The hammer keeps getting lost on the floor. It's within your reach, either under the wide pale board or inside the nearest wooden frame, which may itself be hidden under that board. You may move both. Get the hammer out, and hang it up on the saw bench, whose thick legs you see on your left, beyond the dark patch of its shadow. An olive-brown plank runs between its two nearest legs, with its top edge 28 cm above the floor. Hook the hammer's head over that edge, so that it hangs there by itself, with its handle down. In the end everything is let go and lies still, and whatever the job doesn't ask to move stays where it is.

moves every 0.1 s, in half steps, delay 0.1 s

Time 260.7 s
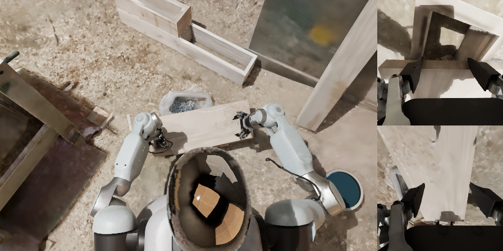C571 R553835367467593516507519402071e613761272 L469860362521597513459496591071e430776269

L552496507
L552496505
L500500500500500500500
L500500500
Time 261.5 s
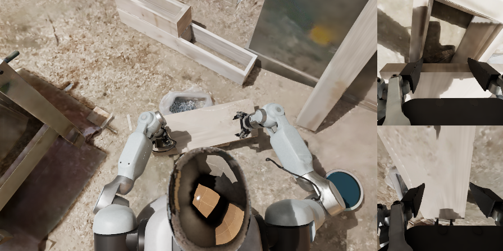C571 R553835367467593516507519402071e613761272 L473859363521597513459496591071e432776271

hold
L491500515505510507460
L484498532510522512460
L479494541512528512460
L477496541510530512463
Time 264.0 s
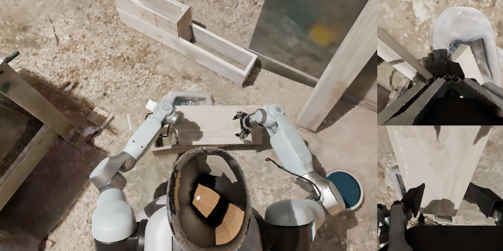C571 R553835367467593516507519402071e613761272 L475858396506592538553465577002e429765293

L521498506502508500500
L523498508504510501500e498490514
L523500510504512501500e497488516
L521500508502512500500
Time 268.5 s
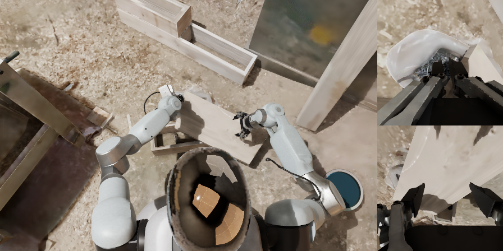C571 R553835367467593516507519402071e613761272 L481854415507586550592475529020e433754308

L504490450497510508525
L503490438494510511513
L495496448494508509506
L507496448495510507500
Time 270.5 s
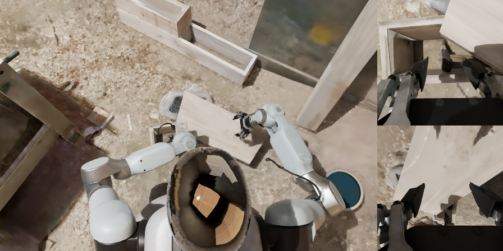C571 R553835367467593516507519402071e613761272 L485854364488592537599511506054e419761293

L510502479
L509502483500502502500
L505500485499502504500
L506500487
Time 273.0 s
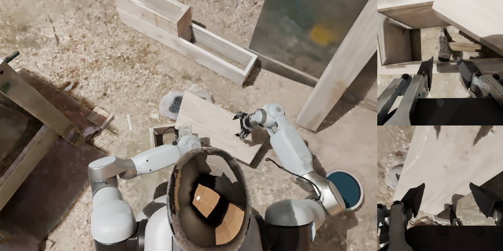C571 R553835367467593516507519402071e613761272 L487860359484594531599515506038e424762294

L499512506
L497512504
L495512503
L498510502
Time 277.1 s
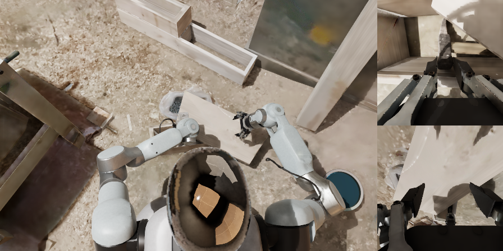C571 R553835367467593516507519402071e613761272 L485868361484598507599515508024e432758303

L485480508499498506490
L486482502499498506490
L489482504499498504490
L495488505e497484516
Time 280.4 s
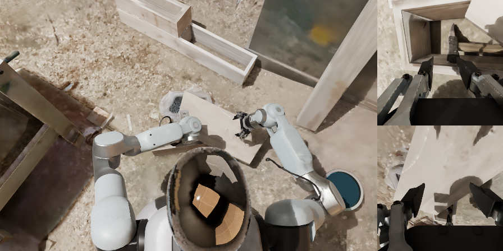C571 R553835367467593516507519402071e613761272 L477857360471596508596528509037e429747313

L506508491497500495500e497488508
L512510490497502493500e500486510
L509508495499502494500
L503508494
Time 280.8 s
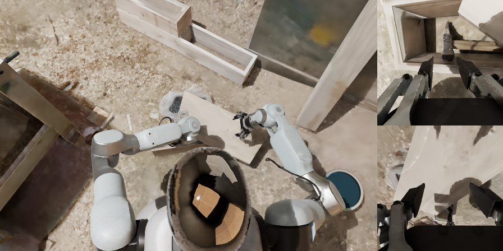C571 R553835367467593516507519402071e613761272 L479858359476597507597524508037e428745314

L503510492499500496500
L505514493
L503516492497500495500e499496504
L501516494e501494504
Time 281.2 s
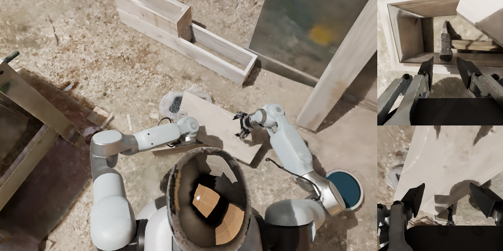C571 R553835367467593516507519402071e613761272 L480860358479597507597521508037e427745314

L494512499
L496514497
L499512496
L499514494
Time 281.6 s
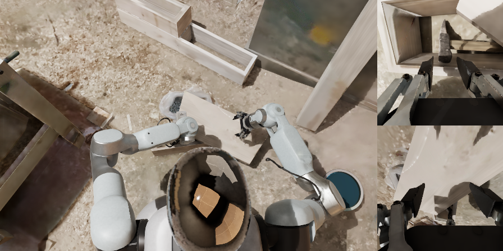C571 R553835367467593516507519402071e613761272 L480861359479598506598520508037e428744314

L497516493
L497516493
L497516493
L499516496
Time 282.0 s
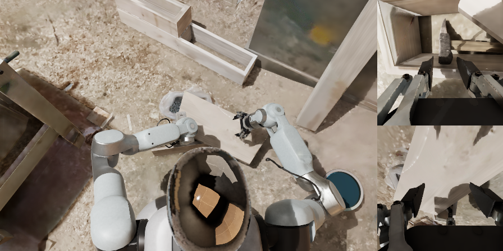C571 R553835367467593516507519402071e613761272 L479863359479598506598520508037e428745314

L499514494
L497514493
L497516493
L497514493
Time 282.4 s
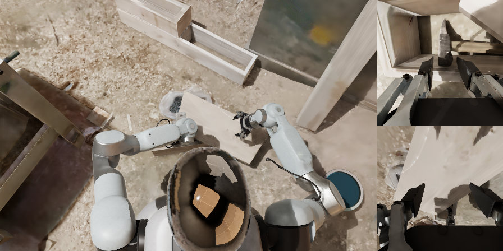C571 R553835367467593516507519402071e613761272 L479865359479598506598520508037e429746314

L499514494
L499516496
L497516493
L497516493
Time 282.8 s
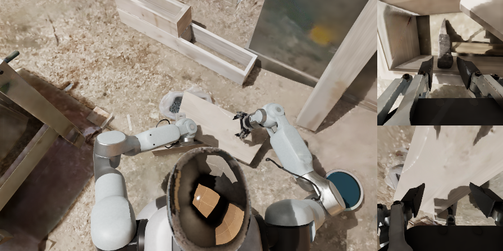C571 R553835367467593516507519402071e613761272 L479867359479598506598520508037e430746313

L497516493
L499514494
L497510493
L501506494
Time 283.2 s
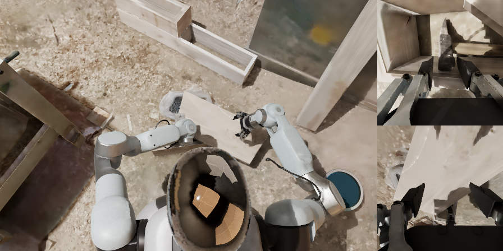C571 R553835367467593516507519402071e613761272 L478869359479598506598520508037e430747313

L501506494
L499506494
L499504494
L499504494
L499502496
L499502496
L501502496
L501502496500500498463
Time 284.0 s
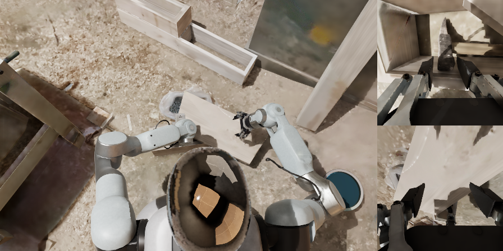C571 R553835367467593516507519402071e613761272 L478869359479598506598520508037e431747313

L501502496500500498463
L503502496498500498472
L503502496498500500477
L503500496500500500477
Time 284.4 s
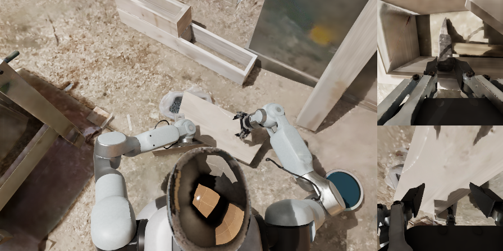C571 R553835367467593516507519402071e613761272 L478869359480598506598520508024e430747313

L503500496500500500477
L503500496
L503500496
L503500496
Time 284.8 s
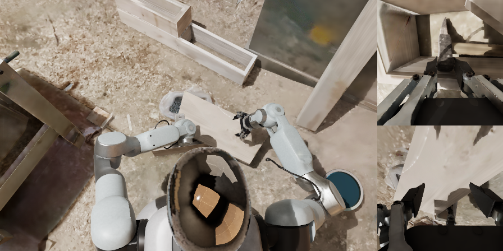C571 R553835367467593516507519402071e613761272 L478869359480598506598520508024e430747313

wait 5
L500496498496500501490
L498490498493500503490
L496486501497500506490
L495482507501500508490
L496478510501500506490
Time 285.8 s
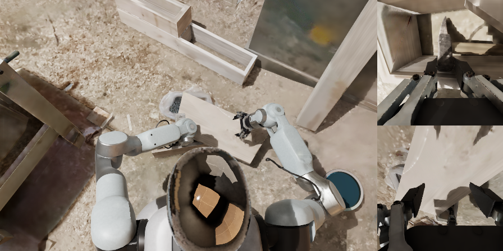C571 R553835367467593516507519402071e613761272 L477869357477597503597523507024e431747313

L498476512503500505490
L496476511503500507490
L496476511503502507490
L496476513505502507490
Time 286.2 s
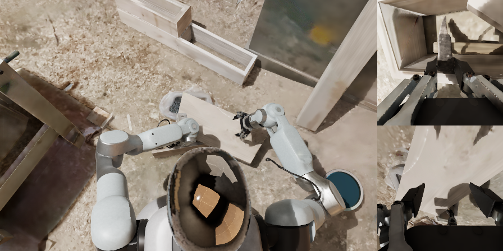C571 R553835367467593516507519402071e613761272 L476866357473596503596527507024e432746314

L496476513505500505490
L498482512
L500488514
L500490514
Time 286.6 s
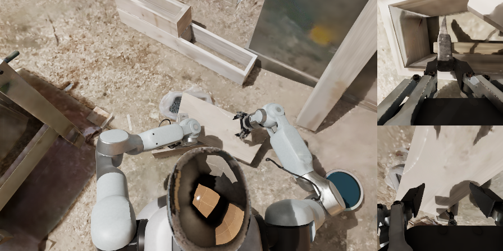C571 R553835367467593516507519402071e613761272 L476863356470595504595530506024e432746315

L500490514
L498490514
L500492514
L498494512
L499496508
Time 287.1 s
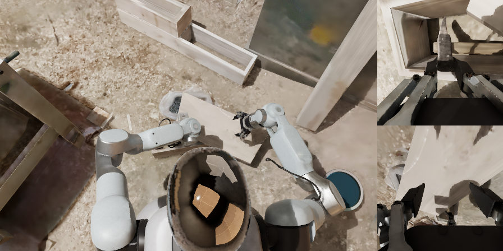C571 R553835367467593516507519402071e613761272 L476863357470595504595529507024e432745315

L499498506
hold
hold
hold
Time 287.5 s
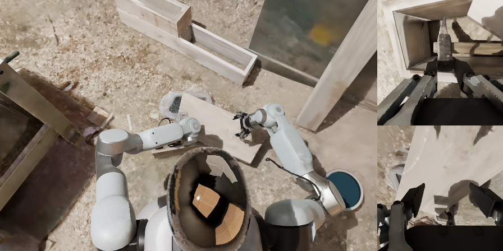C571 R553835367467593516507519402071e613761272 L476862358470595505595530507024e432745315

hold
L498492498499500504490
L495484493501500506490
L495480491501500506490
L496480489501500504490
L490480490503500507490
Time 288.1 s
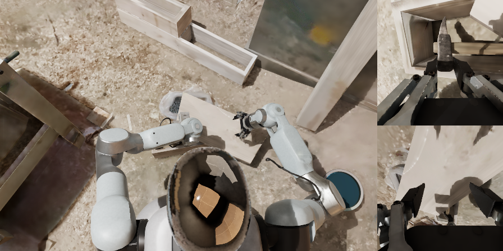C571 R553835367467593516507519402071e613761272 L475859357466594505594533508024e432744316

L488478488505502509490e499476516
L486478487508504512490e501472520
L483474491510506514490
L482474489510506514490
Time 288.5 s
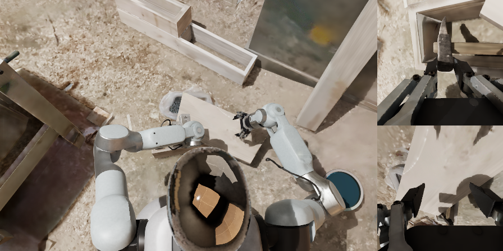C571 R553835367467593516507519402071e613761272 L472854356460591510591539509024e431741318

L482476487510504512490
L478476488512506512490e501472516
L474478487512506512490e503466521
L467478490517510509490
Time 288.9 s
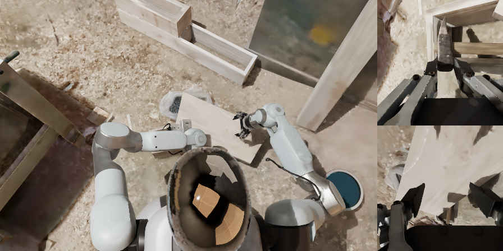C571 R553835367467593516507519402071e613761272 L468849354452586519588547510024e431738320

L462482487519512505490
L454488482519512505490
L456488484520514503490e477472506
L442488484522512504490e476466508
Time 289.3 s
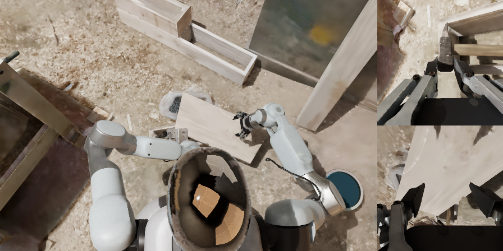C571 R553835367467593516507519402071e613761272 L462846353453581536588547510023e426734320

L429484486521510506490
L423488485519510505490
L442492484520512501490
L437490489520512499490e465482492
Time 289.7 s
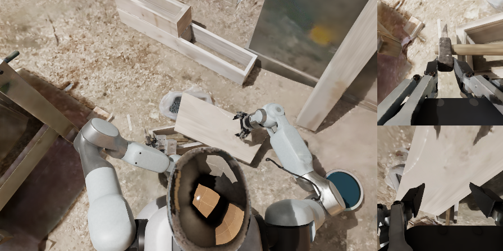C571 R553835367467593516507519402071e613761272 L450843351454572552588547511023e420729320

L432488493519514497490e458480487
L433480511519516495490
L434478521520518491490
L459486515513512494490e436490461
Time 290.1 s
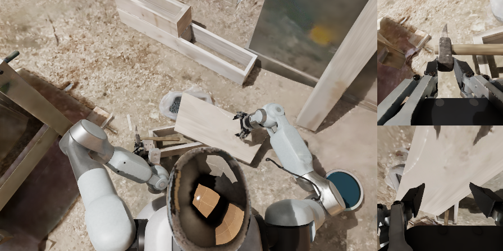C571 R553835367467593516507519402071e613761272 L437840353464564568590542509023e410725316

L457482515511510496490e428494447
L458478523516516491490
L452480518513510496490
L450480508514510500490e443500442
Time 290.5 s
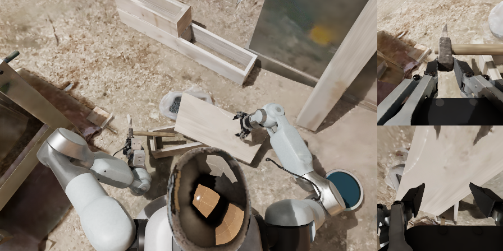C571 R553835367467593516507519402071e613761272 L429835357474558577593537504023e397722307

L449472512522516502490e434508424
L419478496525510508490
L426480492527510511490
L432482482526510515490e465528431
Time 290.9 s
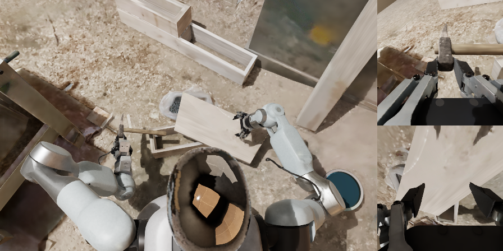C571 R553835367467593516507519402071e613761272 L419829359481543588592538501023e387722296

L426486471525506520490e465538417
L423494463522500526490
L431496466520500528490
L437498467515502529490e488538439
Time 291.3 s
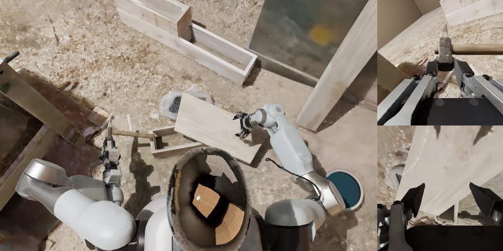C571 R553835367467593516507519402071e613761272 L406826354481524595586551505023e383729284

L437500465513500533490e479538409
L429502464508494536490
L433500466506494536490
L438500469502494537490
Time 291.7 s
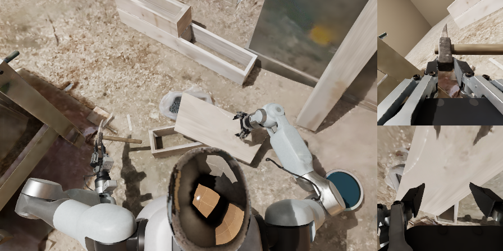C571 R553835367467593516507519402071e613761272 L396826348477511597572568509023e381736271

L435502467498492538490
L437498463496490538490
L436496459494488535490
L435492454495486532490
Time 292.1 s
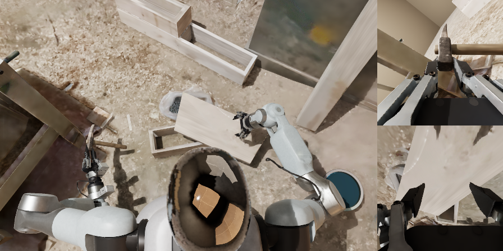C571 R553835367467593516507519402071e613761272 L385826342470506595552585511023e380738261

L435486452493486529490
L453490466495490519490
L457486464495490517490
L452480457495488519490e492488450
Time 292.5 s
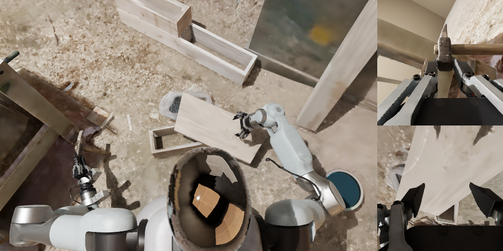C571 R553835367467593516507519402071e613761272 L375825334462504592535593510023e378737252

L447480454495488517490
L451478455493486515490
L451474453493484515490
L446472448493484515490
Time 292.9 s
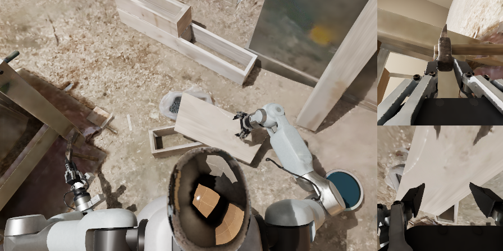C571 R553835367467593516507519402071e613761272 L365821326453503588523597509023e377734244

L446472450493484515490
L446470450493484515490
L446470450494486513490
L441472451494486513490
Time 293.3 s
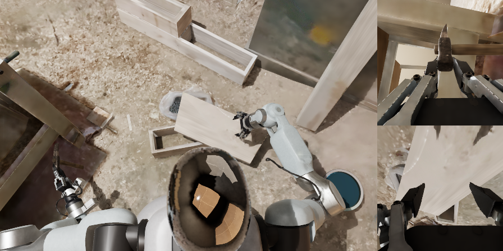C571 R553835367467593516507519402071e613761272 L355816317444503583513599506023e375730236

L439472455494486513490
L446476462496488511490
L443480466496490511490
L435482467496492511490
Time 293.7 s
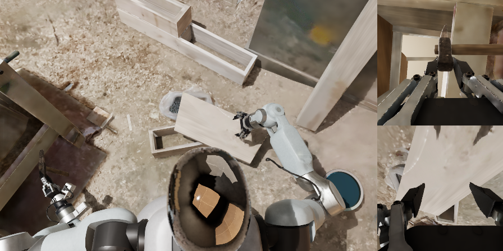C571 R553835367467593516507519402071e613761272 L344812309437501577506600503023e374726231

L444484474496494510490e500486476
L445488478497494508490e505494470
L445494478497494506490
L444494480499496506490
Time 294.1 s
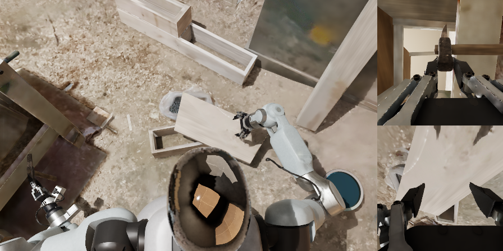C571 R553835367467593516507519402071e613761272 L333811304433500574501600501023e375724227

L466494488
L471498493e508504477
L472502495e511506473
L467498490
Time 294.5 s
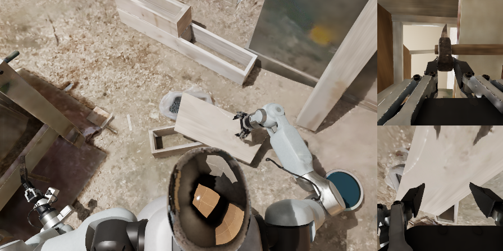C571 R553835367467593516507519402071e613761272 L327811303433499574500600500023e375725225

L472498495
L480498497
L482498497e507504481
L484498499e510506477
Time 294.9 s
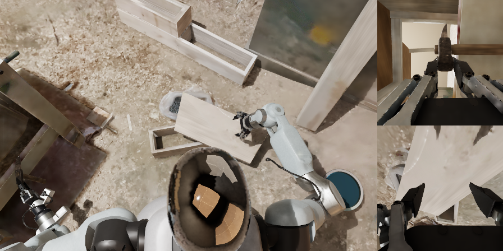C571 R553835367467593516507519402071e613761272 L323811302433499574499600500023e376726223

L481496495
L483496495
L487498496
L492498499e506502487
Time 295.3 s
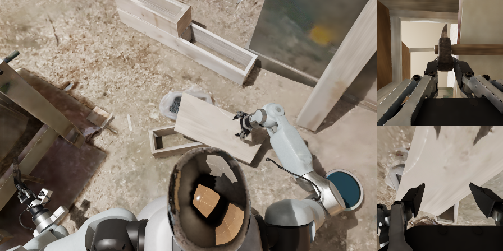C571 R553835367467593516507519402071e613761272 L320812302432499574499600500023e378727221

L496496499e504502487
L495494495
L496496497
L496496497
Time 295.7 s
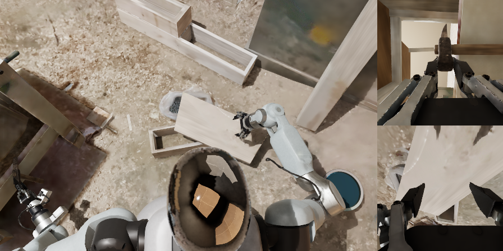C571 R553835367467593516507519402071e613761272 L320812302432499574499600501023e378728219

L498496500
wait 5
L495502503500504500490
L493504505500508500490
L489508504500510502490
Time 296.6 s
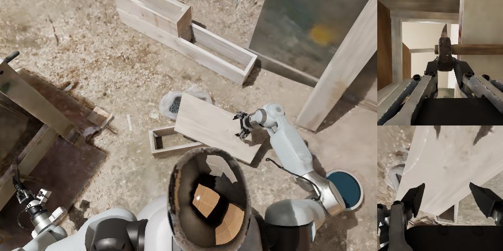C571 R553835367467593516507519402071e613761272 L319811302434499575499600501023e378728220

L489508504500510502490
L489510502498508500490e512516488
L489508504498508500490e512516488
L486506500500508502490
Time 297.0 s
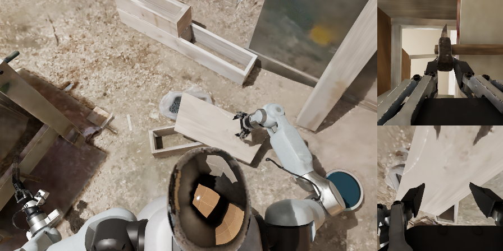C571 R553835367467593516507519402071e613761272 L318813304440499580498600500023e379730219

L486506502500508502490
L489508504500508500490
L489510504500510500490
L489508504500508502490e513524498
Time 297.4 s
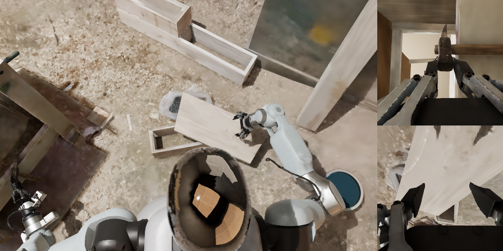C571 R553835367467593516507519402071e613761272 L316813304445498584497600501023e381733219

L487506502500504502490e513522496
L488502500
L489502502
L493502505
